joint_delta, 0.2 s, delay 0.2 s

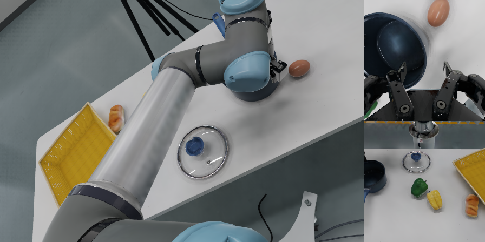R joints 98 -100 -104 -58 97 44, 573 -22 116, 10 14 -99, -58 -80 -17, 66. Camera 150 -250 760, 34 54 -77, 22 -84 -50

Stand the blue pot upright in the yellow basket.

R501489492519500499501
